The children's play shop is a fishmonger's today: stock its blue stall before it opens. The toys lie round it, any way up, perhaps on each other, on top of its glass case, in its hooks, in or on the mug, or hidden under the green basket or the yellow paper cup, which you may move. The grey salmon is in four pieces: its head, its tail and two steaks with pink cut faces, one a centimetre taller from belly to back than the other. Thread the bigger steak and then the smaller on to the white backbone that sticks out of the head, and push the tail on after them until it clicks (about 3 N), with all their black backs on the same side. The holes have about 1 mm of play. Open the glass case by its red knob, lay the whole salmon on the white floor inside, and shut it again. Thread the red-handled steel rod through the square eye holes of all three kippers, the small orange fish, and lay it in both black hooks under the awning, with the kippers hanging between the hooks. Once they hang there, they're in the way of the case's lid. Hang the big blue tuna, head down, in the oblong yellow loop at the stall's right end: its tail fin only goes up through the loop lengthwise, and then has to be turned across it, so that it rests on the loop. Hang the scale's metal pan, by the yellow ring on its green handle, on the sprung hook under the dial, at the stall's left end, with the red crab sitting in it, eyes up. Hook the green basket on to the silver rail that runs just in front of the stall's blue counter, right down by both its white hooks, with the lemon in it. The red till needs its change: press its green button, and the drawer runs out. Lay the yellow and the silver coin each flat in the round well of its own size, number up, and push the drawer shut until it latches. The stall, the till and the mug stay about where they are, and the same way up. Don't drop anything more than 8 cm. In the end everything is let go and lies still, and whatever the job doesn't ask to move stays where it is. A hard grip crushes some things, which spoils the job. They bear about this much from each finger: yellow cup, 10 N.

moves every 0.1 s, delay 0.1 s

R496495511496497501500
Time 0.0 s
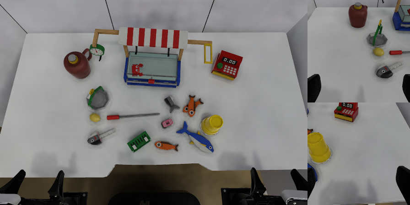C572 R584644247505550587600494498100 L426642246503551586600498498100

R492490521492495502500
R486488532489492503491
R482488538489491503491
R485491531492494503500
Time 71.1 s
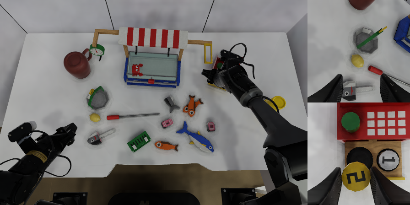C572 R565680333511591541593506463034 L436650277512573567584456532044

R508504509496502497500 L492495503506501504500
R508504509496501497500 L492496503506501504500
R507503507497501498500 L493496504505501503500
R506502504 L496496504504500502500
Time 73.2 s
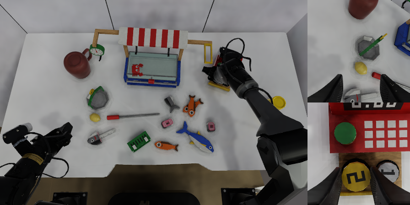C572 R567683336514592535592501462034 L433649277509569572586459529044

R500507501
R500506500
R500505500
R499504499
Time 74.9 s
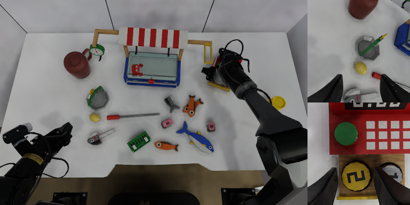C572 R567685336514592537593501463043 L433649277509569572586459529044

hold
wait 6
R500489500
R500477500
R500472498
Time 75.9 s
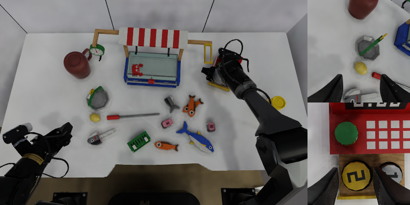C572 R567684336516592535592499462041 L433649277509569572586459529044

R497468499503499501500
R495472491509498500495
R494477485513497499495
R494489479515497498490
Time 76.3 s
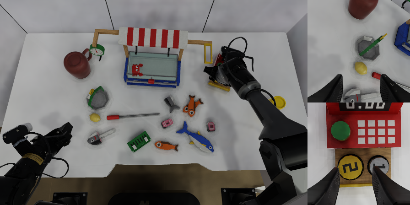C572 R568678331517591537593497463037 L433649277509569572586459529044

R495496481515497498490
R495499485514497499490
R495496493511498501490
R494496496509498501490
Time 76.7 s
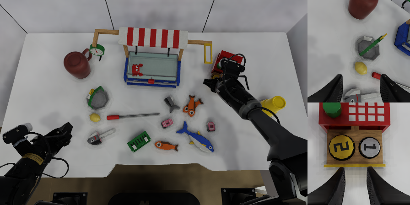C572 R568680324520586547593498464021 L433649277509569572586459529044

R494497497507498501490
R494498497507497501492
R495498497506498502493
R495498498506498502495
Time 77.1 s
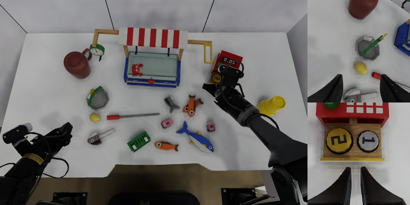C572 R568682322521584550593497464008 L433649277509569572586459529044

R495498498506498502495
R494498497506498502500
R494497499505498502500
R495495500504498502500
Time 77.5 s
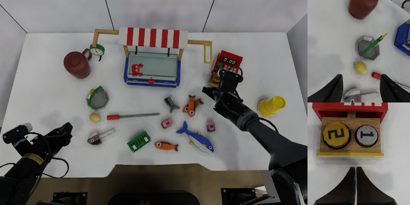C572 R568684320522582552593498465000 L433649277509569572586459529044

R495493502503498502500
R495493502503498502505
R495493502503498503500
R495493502503498503500
